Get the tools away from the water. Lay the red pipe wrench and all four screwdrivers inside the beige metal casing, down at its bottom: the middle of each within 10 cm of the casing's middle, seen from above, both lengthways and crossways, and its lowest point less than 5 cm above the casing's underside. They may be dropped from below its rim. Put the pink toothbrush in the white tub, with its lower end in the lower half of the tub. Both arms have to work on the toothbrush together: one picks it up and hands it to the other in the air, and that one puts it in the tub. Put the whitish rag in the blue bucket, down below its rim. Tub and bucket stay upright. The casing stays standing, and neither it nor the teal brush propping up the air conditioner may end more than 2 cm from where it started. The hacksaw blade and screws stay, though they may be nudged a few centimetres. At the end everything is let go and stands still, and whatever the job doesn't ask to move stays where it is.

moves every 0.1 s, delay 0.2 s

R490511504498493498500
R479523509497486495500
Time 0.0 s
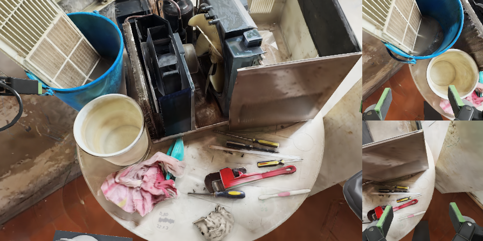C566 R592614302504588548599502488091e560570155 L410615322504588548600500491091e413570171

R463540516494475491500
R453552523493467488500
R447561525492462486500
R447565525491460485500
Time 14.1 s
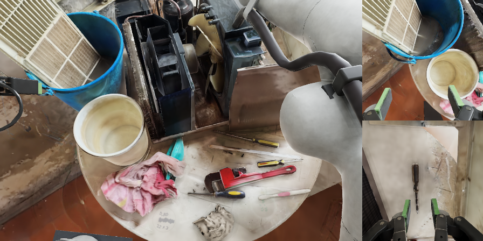C566 R563676406500600505600500507038e561584285 L410615322504588548600500491091e413570171

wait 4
R501484497
R503469494499500500500
R506445489497500500500
R509427485496500499500
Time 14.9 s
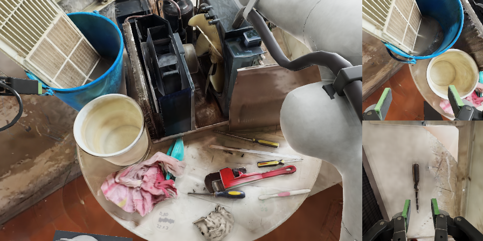C566 R562674406499600506600500507038e561582284 L410615322504588548600500491091e413570171

R512415483497500499494
R514410483498500498494
R513412482502500498495
R512414481504500498500
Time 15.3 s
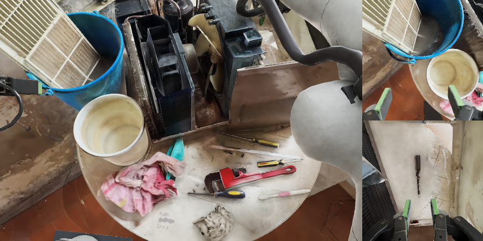C566 R563651401498600503600502507032e562575278 L410615322504588548600500491091e413570171

R510419474506498498500
R508422465507497498500
R506440448506492497500
R504456433505487497500
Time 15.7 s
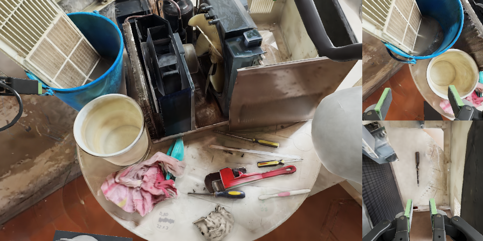C566 R565624396498600509600501507032e563564268 L410615322504588548600500491091e413570171

R502478420503482496500
R501493414503479495500
R500502408502477494500
R499506405503475494500
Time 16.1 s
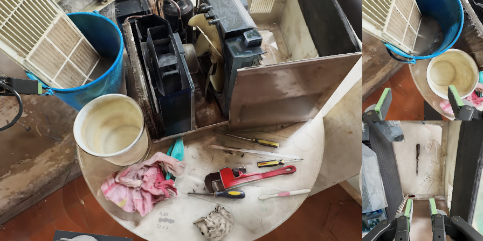C566 R565611377499599512598498519032e565552248 L410615322504588548600500491091e413570171

R499506403503474494500
R500504403504474494500
R501503404504473494500
R501503406505473494500
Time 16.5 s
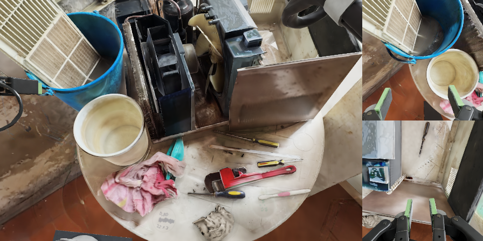C566 R563612350501599511591494540032e569545222 L410615322504588548600500491091e413570171

R500518414505471494500
R499533422505469494500
R498556445505469494500
R498572467505469494500
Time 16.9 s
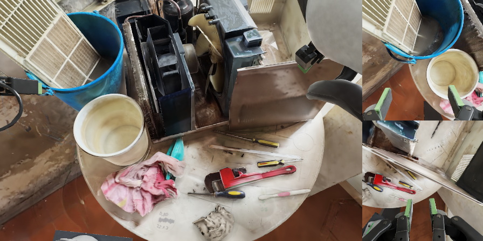C566 R562616323503599512577490563032e573546197 L410615322504588548600500491091e413570171

R498583487504471494500
R498587498504472494500
R498586505503474495500
R497585509502475495500
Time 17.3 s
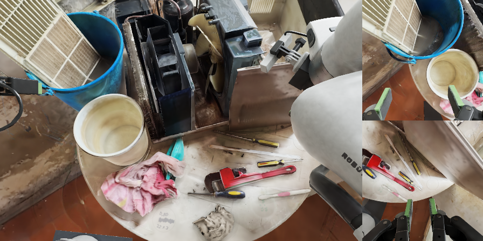C566 R560640312505599516557484581032e577550187 L410615322504588548600500491091e413570171

R498582512502477495500
R498580515501480496500
R499577518501484496500
R500576520500487497500
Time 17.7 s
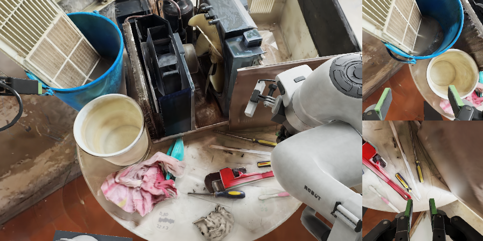C566 R559666311505598519537481591032e576547197 L410615322504588548600500491091e413570171

R502573523500490497500
R504571525500493498500
R506561525500495498500
R506551525
